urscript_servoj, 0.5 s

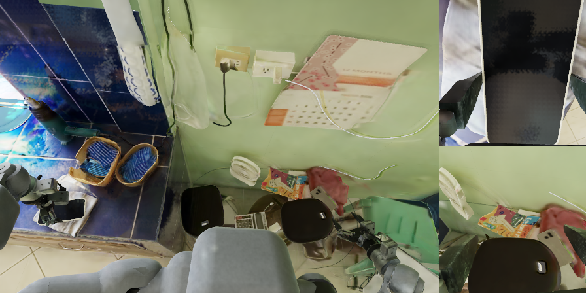R joints -109 65 87 114 22 -24 -58, 302 -468 388, 77 27 -57, 35 -94 2, 88. L joints 43 29 18 -92 -28 -9 66, 221 635 438, -5 -3 -100, -96 -26 6, 83. Camera 33 41 1440, 46 1 -89, 8 -100 2
servoj([-1.9001, 1.1422, 1.5259, 1.9835, 0.3797, -0.4166, -1.0153]) # right
rq_move(0) # right
servoj([0.7570, 0.5036, 0.3121, -1.6139, -0.4915, -0.1570, 1.1482]) # left
rq_move(16) # left

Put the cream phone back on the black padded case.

servoj([0.7328, 0.5538, 0.2932, -1.6317, -0.5275, -0.1614, 1.1964]) # left
rq_move(46) # left
